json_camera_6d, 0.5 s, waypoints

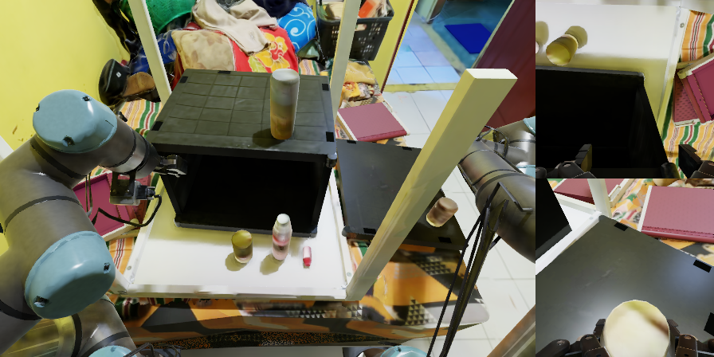R 587 -66 991, -36 20 91, 86 -31 41, 61. L -248 -16 635, -5 17 98, -100 -3 -5, 88. Camera 907, 1 -62 -79
{"right": {"position": [0.587, -0.066, 0.991], "rotation": [-0.368, -0.928, 0.055, 0.856, -0.315, 0.409], "gripper": 0.061}, "left": {"position": [-0.248, -0.016, 0.635], "rotation": [-0.025, 0.985, -0.174, -0.998, -0.033, -0.045], "gripper": 0.088}}

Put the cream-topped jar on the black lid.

{"right": {"position": [0.518, -0.171, 0.855], "rotation": [-0.371, -0.929, 0.000, 0.846, -0.338, 0.413], "gripper": 0.020}, "left": {"position": [-0.248, -0.016, 0.635], "rotation": [-0.025, 0.985, -0.174, -0.998, -0.033, -0.045], "gripper": 0.088}}
